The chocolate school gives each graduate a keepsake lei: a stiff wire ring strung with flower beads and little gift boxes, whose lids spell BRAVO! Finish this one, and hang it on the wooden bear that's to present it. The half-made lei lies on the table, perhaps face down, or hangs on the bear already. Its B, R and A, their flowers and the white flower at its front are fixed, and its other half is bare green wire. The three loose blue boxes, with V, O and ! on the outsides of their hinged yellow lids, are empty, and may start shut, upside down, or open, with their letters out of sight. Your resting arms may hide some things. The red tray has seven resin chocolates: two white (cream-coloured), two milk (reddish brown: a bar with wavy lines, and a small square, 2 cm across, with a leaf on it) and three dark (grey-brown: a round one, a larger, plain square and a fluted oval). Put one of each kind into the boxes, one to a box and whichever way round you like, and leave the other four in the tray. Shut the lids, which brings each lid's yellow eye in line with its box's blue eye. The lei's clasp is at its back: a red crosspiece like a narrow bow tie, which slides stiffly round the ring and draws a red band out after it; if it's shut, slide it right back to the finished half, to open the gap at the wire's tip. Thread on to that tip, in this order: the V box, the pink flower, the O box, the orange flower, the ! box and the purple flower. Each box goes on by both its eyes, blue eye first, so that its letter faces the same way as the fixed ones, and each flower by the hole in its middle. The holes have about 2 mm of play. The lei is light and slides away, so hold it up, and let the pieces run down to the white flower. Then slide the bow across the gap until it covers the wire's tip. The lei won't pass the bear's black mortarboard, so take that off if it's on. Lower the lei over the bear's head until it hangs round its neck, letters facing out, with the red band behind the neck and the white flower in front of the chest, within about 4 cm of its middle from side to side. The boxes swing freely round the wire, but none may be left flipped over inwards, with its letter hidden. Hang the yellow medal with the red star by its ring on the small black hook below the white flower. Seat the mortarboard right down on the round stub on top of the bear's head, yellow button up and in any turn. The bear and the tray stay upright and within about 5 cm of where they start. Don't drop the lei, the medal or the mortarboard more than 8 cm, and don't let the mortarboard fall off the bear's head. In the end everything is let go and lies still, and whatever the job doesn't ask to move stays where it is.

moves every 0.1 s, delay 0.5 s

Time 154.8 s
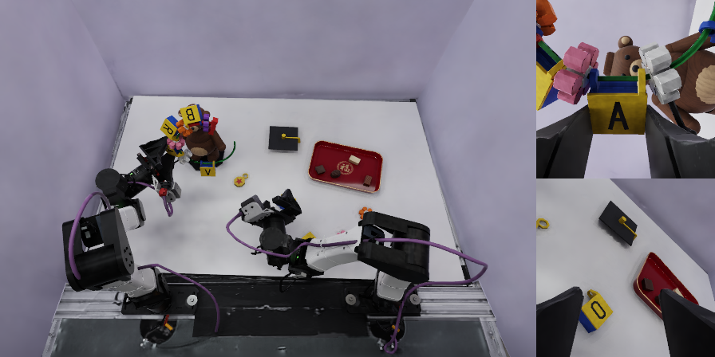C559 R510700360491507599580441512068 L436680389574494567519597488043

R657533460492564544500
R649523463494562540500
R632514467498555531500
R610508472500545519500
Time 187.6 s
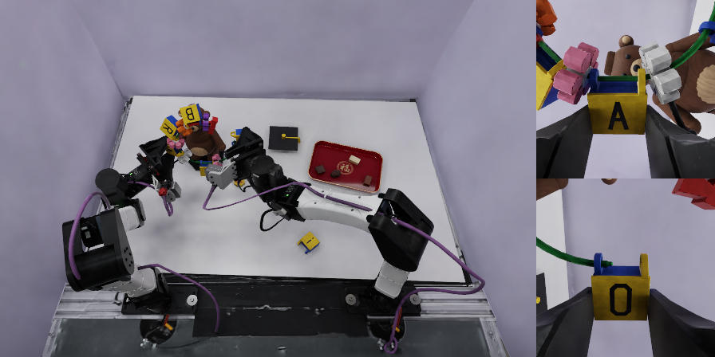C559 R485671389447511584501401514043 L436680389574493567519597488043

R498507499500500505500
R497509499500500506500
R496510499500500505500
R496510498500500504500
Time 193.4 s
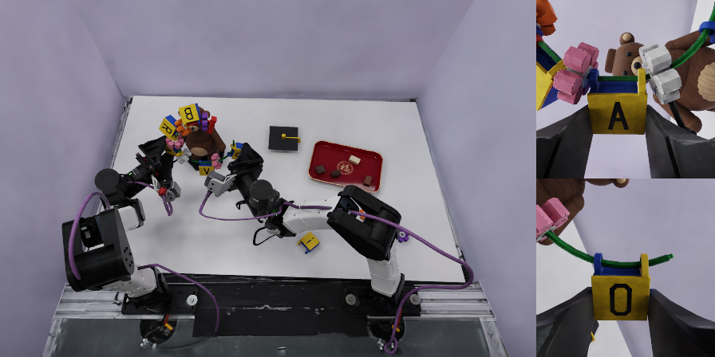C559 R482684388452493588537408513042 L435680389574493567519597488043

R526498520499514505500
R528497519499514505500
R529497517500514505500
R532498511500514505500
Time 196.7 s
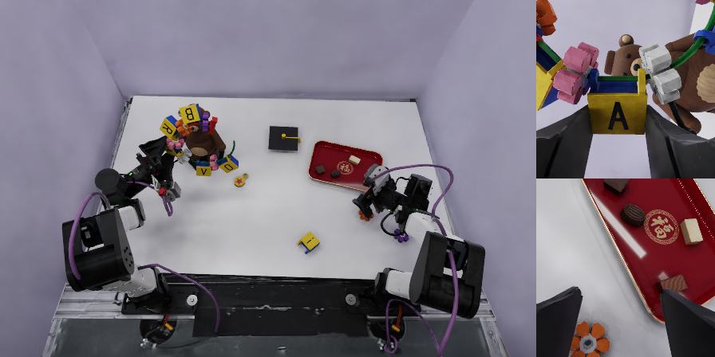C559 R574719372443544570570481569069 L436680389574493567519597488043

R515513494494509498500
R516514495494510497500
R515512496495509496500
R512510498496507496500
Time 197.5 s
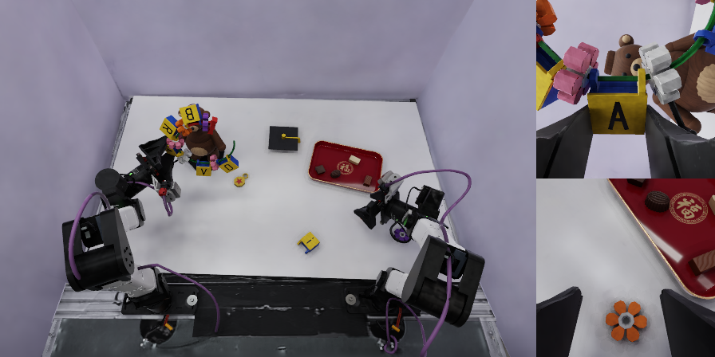C559 R574720364437540567574501568069 L436680389574493567519597488043

hold
hold
R500504500
R500508500
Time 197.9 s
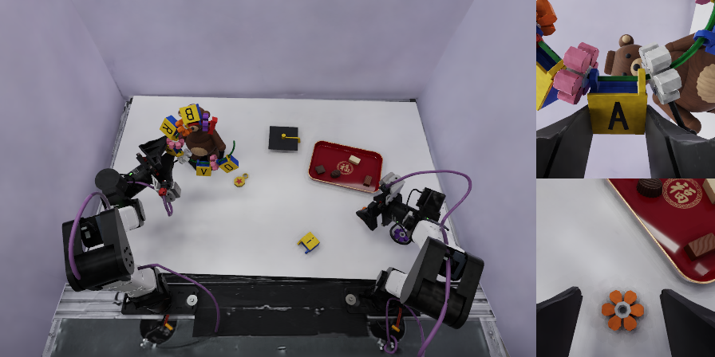C559 R577722363442543569577501564069 L436680389574493567519597488043

R500514499
R500515500
R501513502503500499500
R502505505505499498500
R502503506505499498500
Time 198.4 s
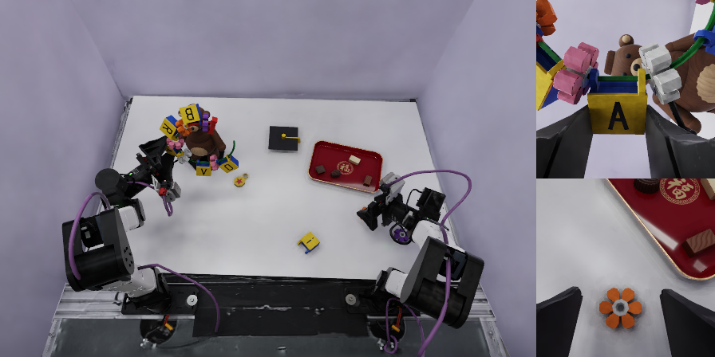C559 R577724363443545569578502563069 L436680389574493567519597488043

R502502506505499498500
R501505505504499498500
R501507503503499499500
R501505504503499498500
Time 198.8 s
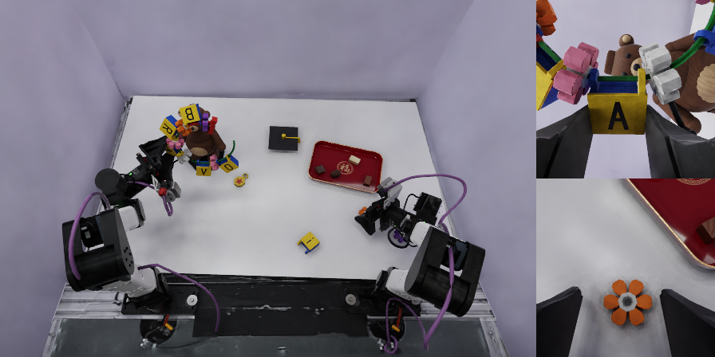C559 R577729361442546568578505563069 L436680389574493567519597488043

R501504504504499498500
R501503503503500499500
R500503502
R500502500501500499494
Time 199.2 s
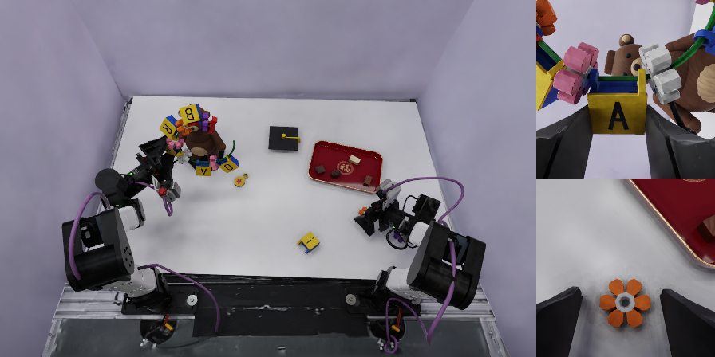C559 R577731362443545568578504563069 L436680389574493567519597488043

R499502499500500500494
R499502499499500500487
R499502499499500500487
R499502499499500500487
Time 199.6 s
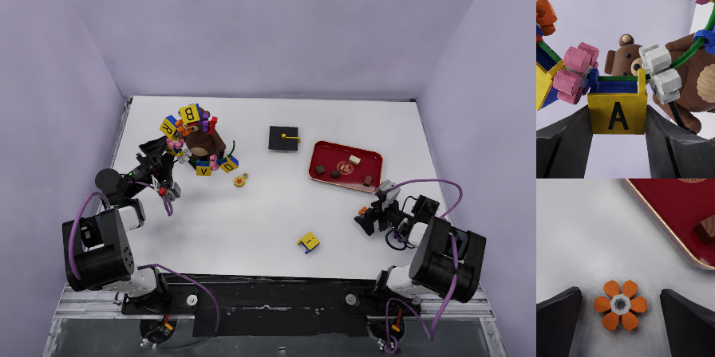C559 R577732363443544570578501563069 L436680389574493567519597488043

R500502499499500500487
R500502499499500500487
R500502499499500500487
R499502499499500500487
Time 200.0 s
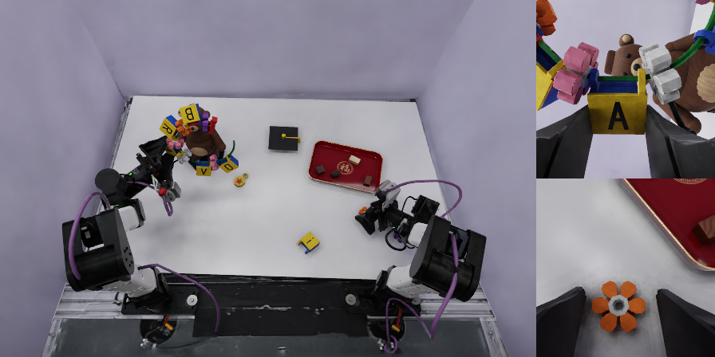C559 R578732363443543570578500563059 L436680389574493567519597488043

R500502498499500500494
R500502499499500500494
R500502499499500500494
R499502499499500500504
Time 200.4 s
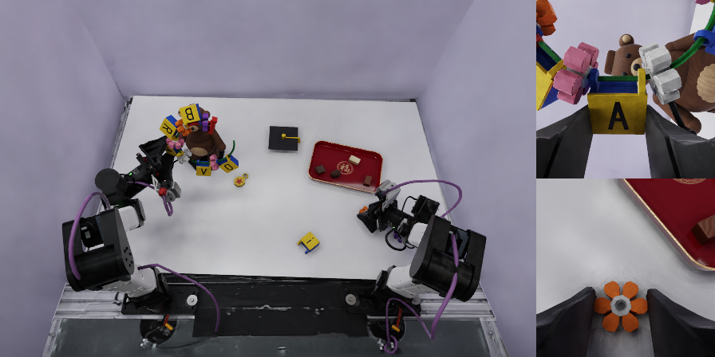C559 R578732363443543570578500563044 L436680389574493567519597488043

R500502498
R500502498
R500502498
R500502498
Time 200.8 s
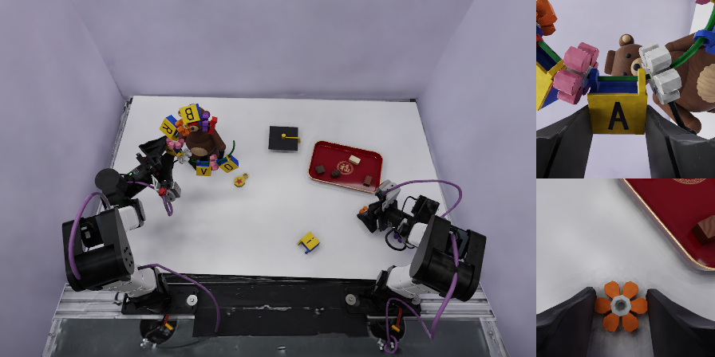C559 R578732363443543570578500563044 L436680389574493567519597488043

R500502499
R500501499
R500501499
R500502499
R500501499
R500501499
hold
R500497499500500500490
R500492499
R500480499
R500469500
R491456505501498500490
R484445514504496500490
R464437523505493500490
R448436525503491502490
R437435528502491502490
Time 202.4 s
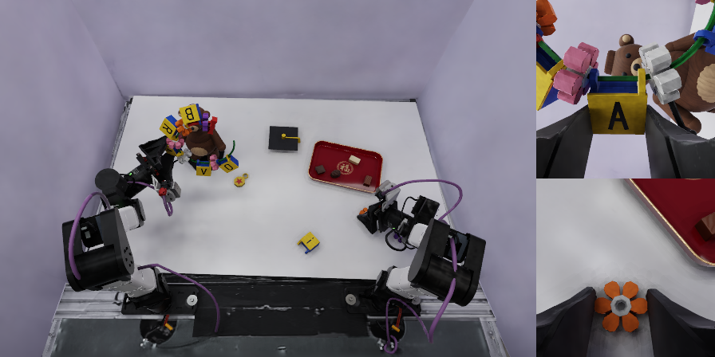C559 R577731360444547568579504562044 L436680389574493567519597488043

R435432532502494503490
R435430534503496503490
R434430535503496503490
R430429536502496504490
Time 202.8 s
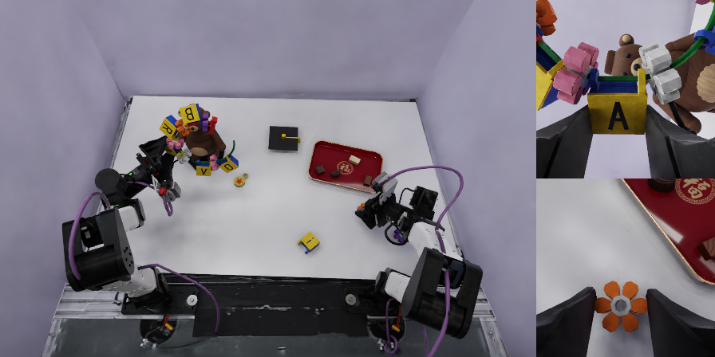C559 R571721362442549565575502566044 L436680389574493567519597488043

R425426536502495504490
R424425534503494505490
R426425531503494505490
R428427528503494505490
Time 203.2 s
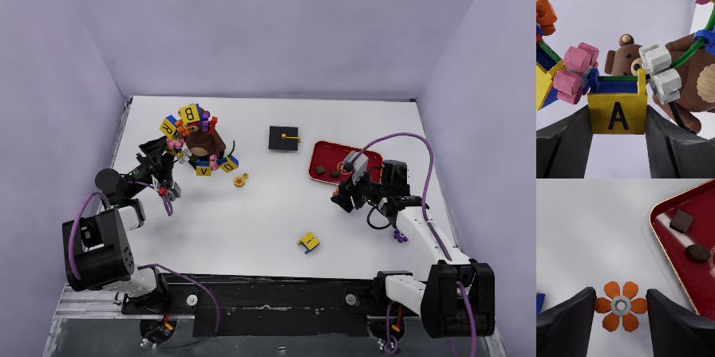C559 R550707368435553554566504575044 L436680389574493567519597488043

R428428526502493505490
R426428524502492506490
R426429522501491506490
R433438516501492506490
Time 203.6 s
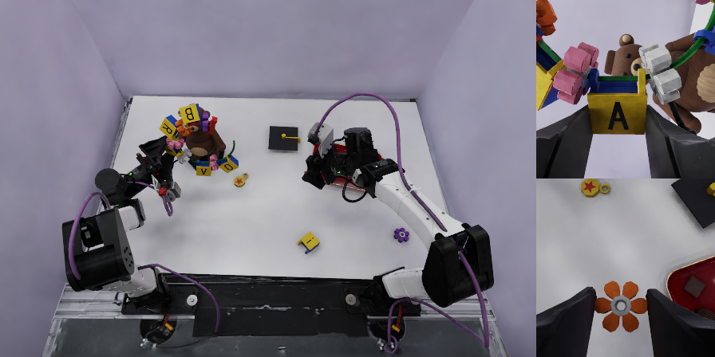C559 R527692377431556546559505581044 L436680389574493567519597488043

R439446511500493506490
R454463501500495506490
R463473497501497506490
R476480494502498506490
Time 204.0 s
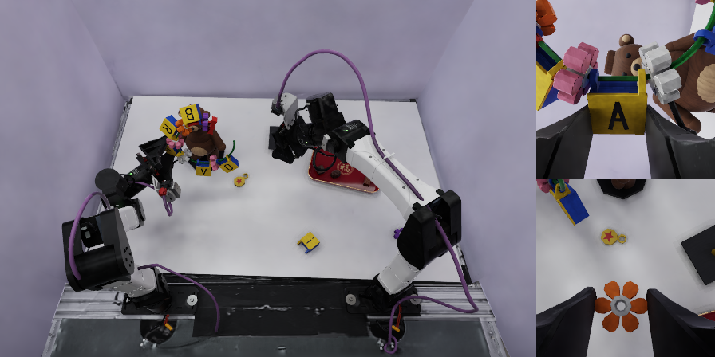C559 R505677387429558540552506585044 L436680389574493567519597488043

R480476497504499508490
R483470501506499509490
R485466503507499511490
R485465503507498511490
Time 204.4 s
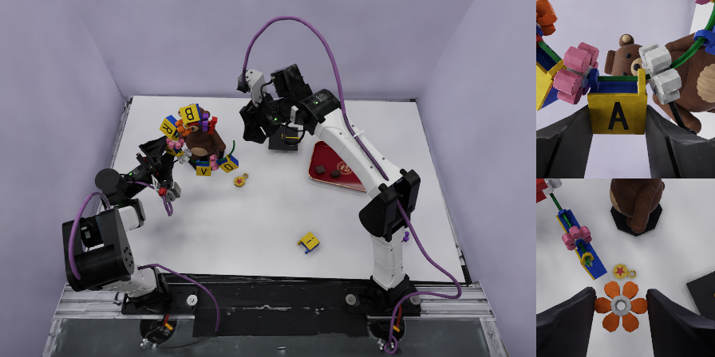C559 R488669392427559533547508588044 L436680389574493567519597488043

R485465502507498511490
R485465502508498511490
R485465502508498511490
R486467502507498510490
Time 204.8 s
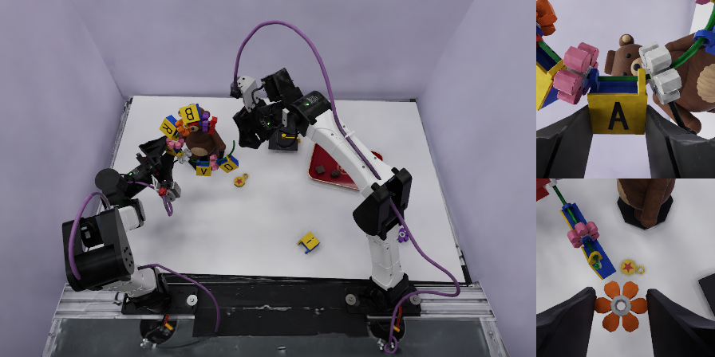C559 R486672390429563531547510588044 L436680389574493567519597488043

R488471502507498509490
R492478502505498507490
R496489501503499504490
R499495500
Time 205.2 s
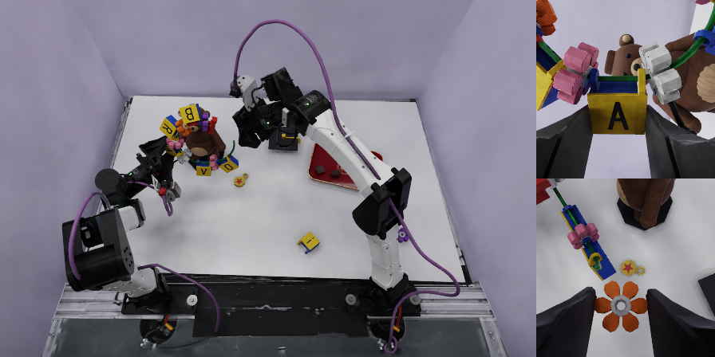C559 R485671390429562532547510588044 L436680389574493567519597488043

R501497499
R502498499
R502499498
R503500498
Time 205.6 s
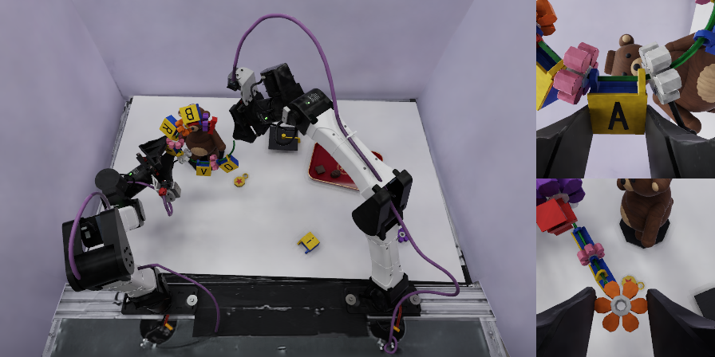C559 R482665391424555534546509589044 L436680389574493567519597488043

R503500498
R502500498
R502500498
R502502499
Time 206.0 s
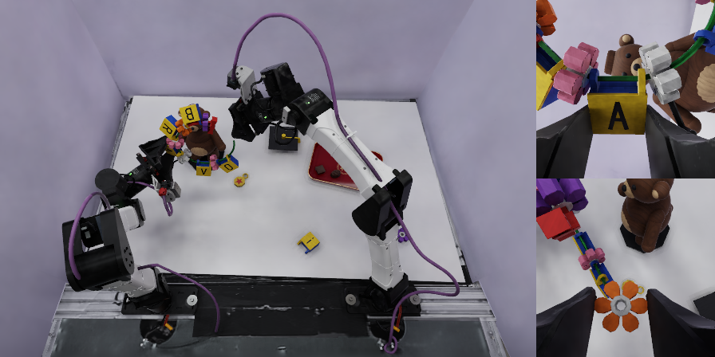C559 R481664391423554534545508589044 L436680389574493567519597488043

R502504500
R501505500
R501504500
R501504500
R501503500
R501503500
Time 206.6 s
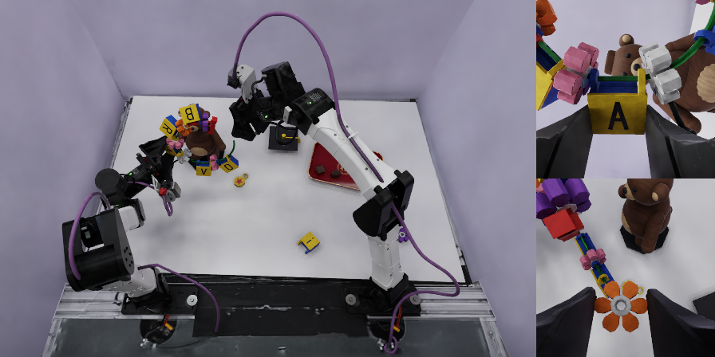C559 R482663391423553534545508589044 L436680389574493567519597488043

R501502500
hold
hold
hold
hold
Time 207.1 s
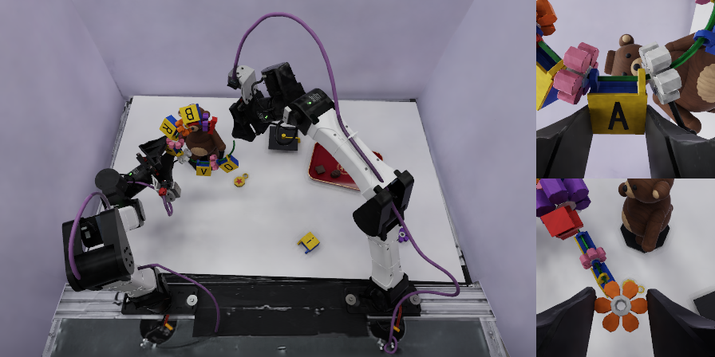C559 R482663391423554534545508589044 L436680389574493567519597488043

R497502500500500501490
R494503500501500502490
R490504499502500503490
R486499499503500505490
R484492500505501507490
R487487502505501507490
R489487503505501506490
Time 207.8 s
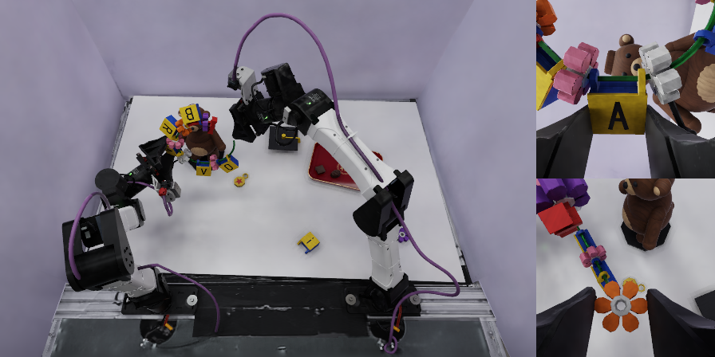C559 R482665390423555533545509589044 L436680389574493567519597488043

R489489503504501506490
R489492503504501505490
R490495501503501504490
R490493502503501504490
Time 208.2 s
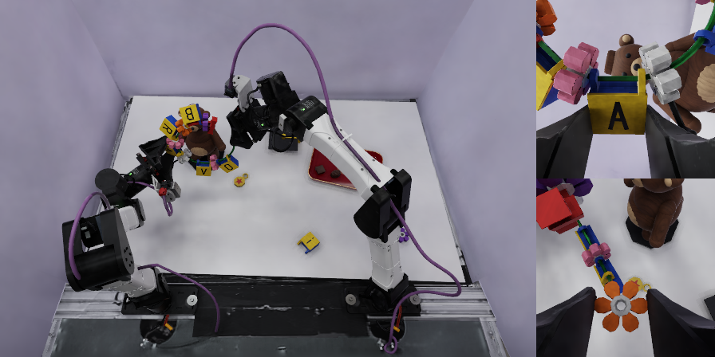C559 R479669389423555532545510589044 L436680389574493567519597488043

R492492503503501503490
R494492503503501503490
R496492503503501503490
R496492503502501503490
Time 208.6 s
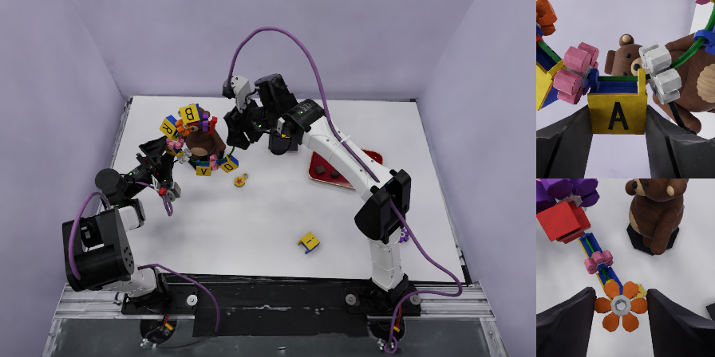C559 R477669389422553533545510589044 L436680389574493567519597488043

R496493503502501503490
R496492503502500503490
R497492503502500502490
R497494502
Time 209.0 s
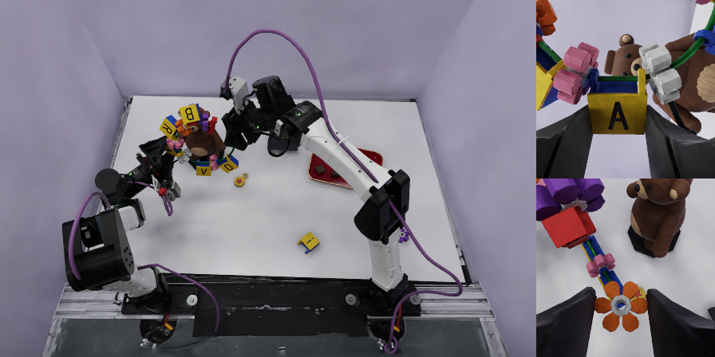C559 R476669389422552534545510589044 L436680389574493567519597488043

R498495501
R498495501
R498495501
R499495501
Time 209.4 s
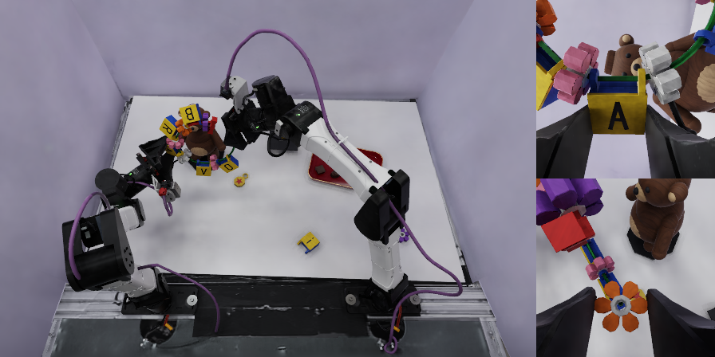C559 R476669389421551534545510589044 L436680389574493567519597488043

R499497501
hold
R500503500
R500504500
R500504500
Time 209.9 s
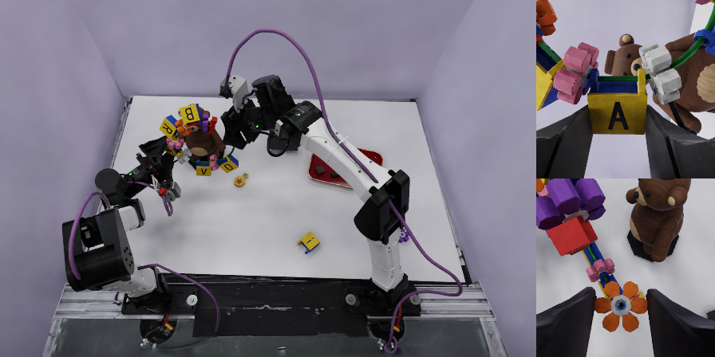C559 R475667389421550535545509589044 L436680389574493567519597488043

R500504500
R500504500
R500504500
R500504500
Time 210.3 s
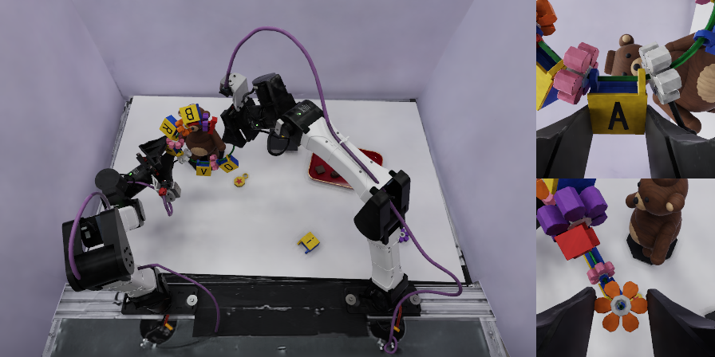C559 R475666389420549535545509589044 L436680389574493567519597488043

R500504500
R503502501
R505500501499500498490
R505500501
R505499501
R504504502
R502509502
R500510502
R498512502
R499512502
R499512502
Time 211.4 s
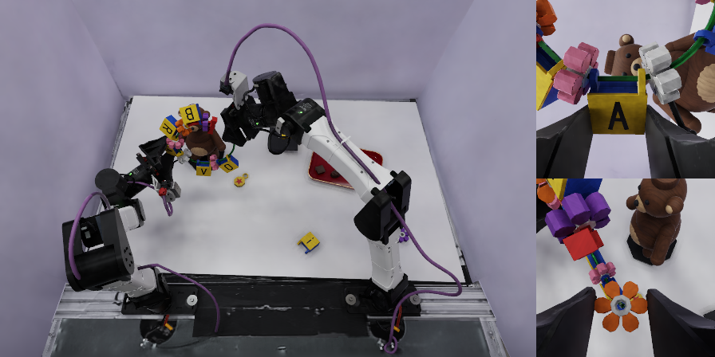C559 R475664389420549535545509589044 L436680389574493567519597488043

R499514501
R498516501
R498519501
R499520500
R499520500499500500490
R500517500500500502490
R500510500501500503490
R501503498501500505490
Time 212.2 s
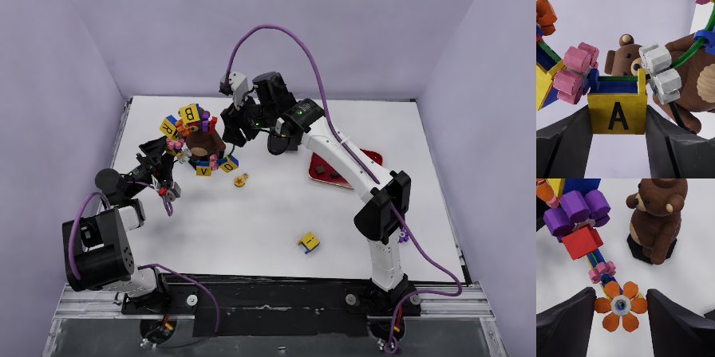C559 R475665389421550535545509589044 L436680389574493567519597488043

R502505497499500506490 L501498500
R502505497498500505490 L501498500
R501505496498500503490 L501498500
R501505496497499501490 L501498500
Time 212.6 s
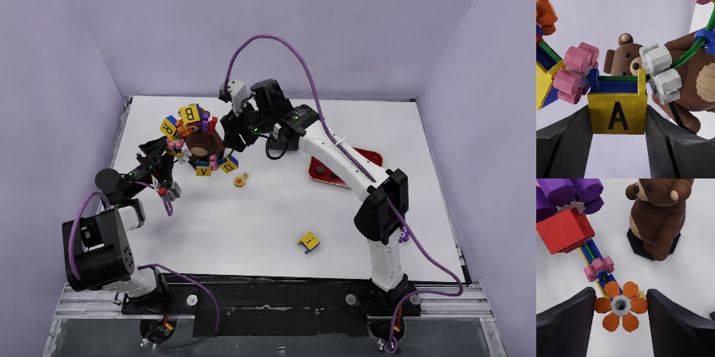C559 R475671389421551535545509589044 L436680389574494567519597488043

R502506496 L501498499
R502506496 L502498499
R502506496 L502499499
R501506496 L501499499
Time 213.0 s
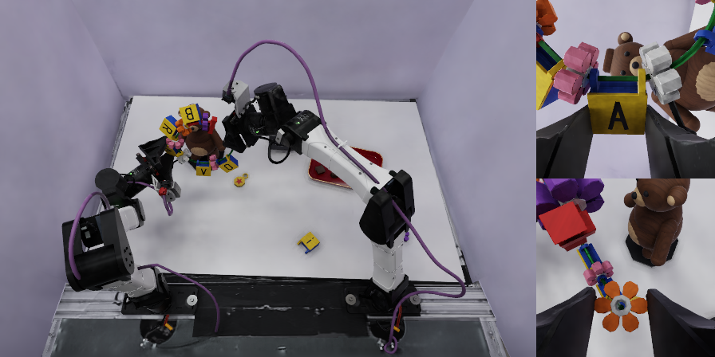C559 R475671390419546537546509588044 L435680389573494568519597488042

R502506496 L502499499
R502506496 L502498499
R501506496 L501499499
R501503497
R500497500
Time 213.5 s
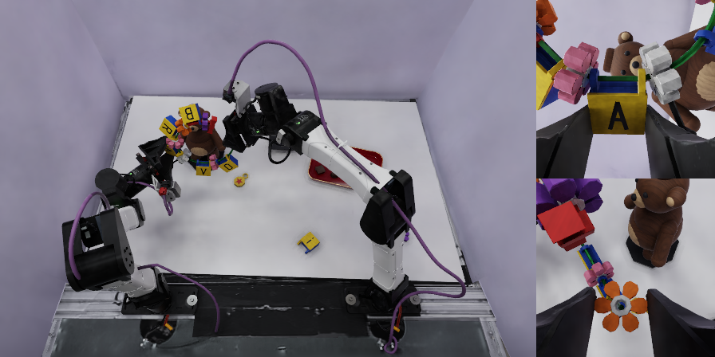C559 R475671390419545537546510588044 L435680389573494568519597488042

R500496501 L499503501
R499495502 L499503501
R499495502 L499503501
R499495502 L499503501
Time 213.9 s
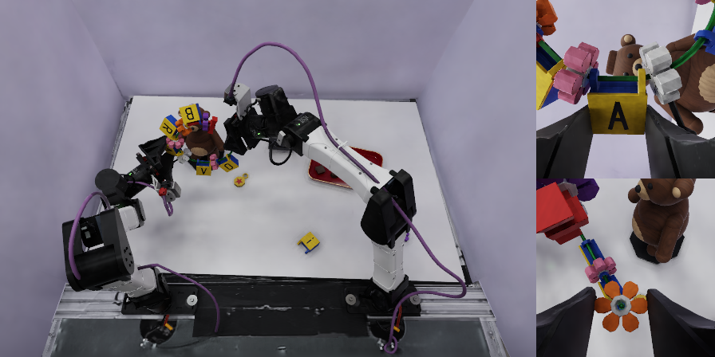C559 R475674388419547534545513588044 L436679389574493567519598489042

R499495502 L499503501
R499495502 L499503501
R499495502 L499502501
R499495502
R499495502
R499497501
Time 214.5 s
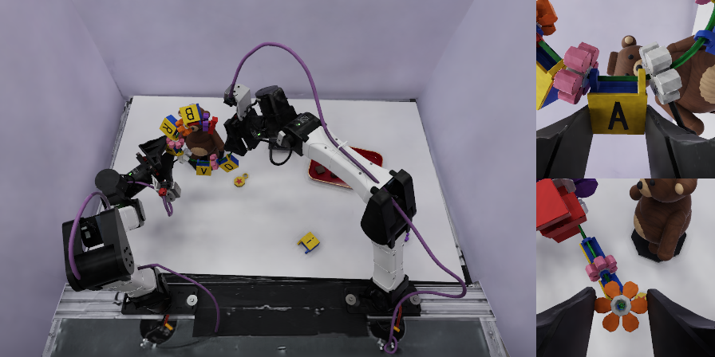C559 R475674388419548534545513588044 L436679389574493567519598489042

hold
hold
hold
R500502500500500502490
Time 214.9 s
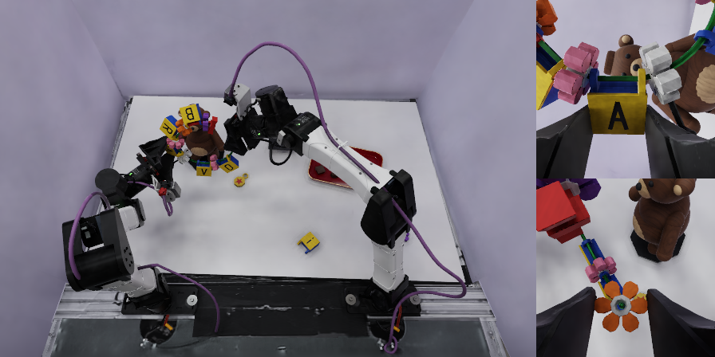C559 R475673388419547535545513588044 L436680389574493567520597488042

R500503500500500504490
R500505499500501507490
R500507498499501510490
R501503498499501511490
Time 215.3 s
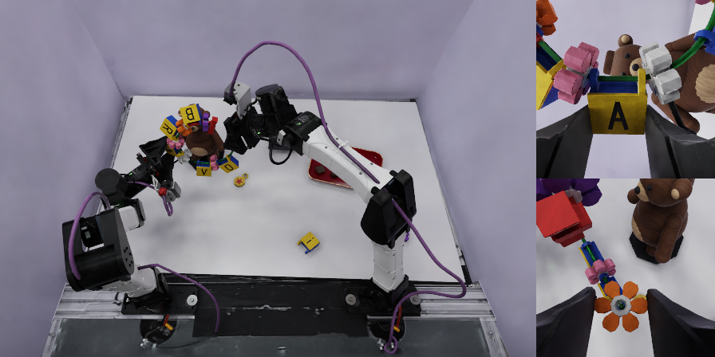C559 R475672389419547535545512588044 L436680389574494567520597488042

R500496500500501511490
R501491500501500509516
R501489499501500507516
R502490500501499506514
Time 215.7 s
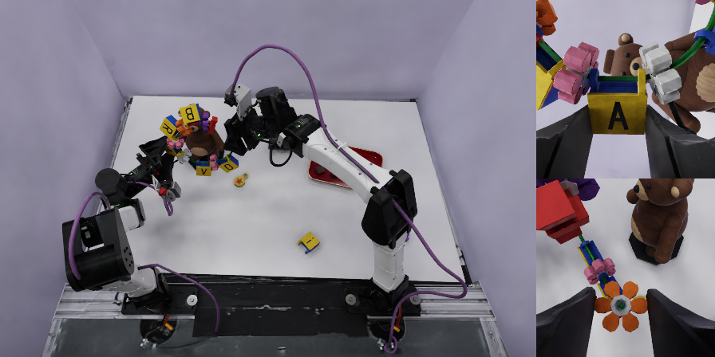C559 R475675389418546536546513588044 L436680389574494567519597488042

R504493499500500504500
R505496499
R504498498
R503499500
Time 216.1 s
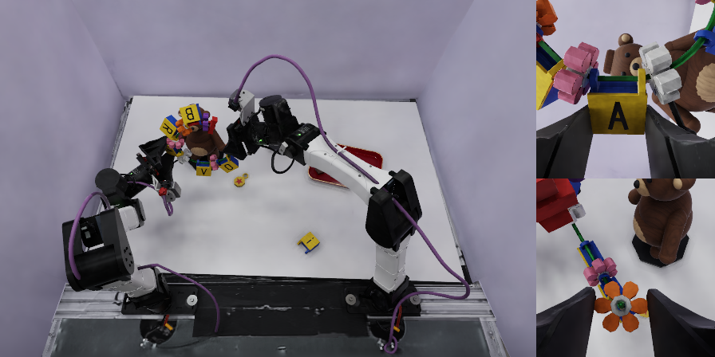C559 R474677388416540537546517587058 L436680389574494567519597488042

R503501502
R502503502
R501503501
R500502500
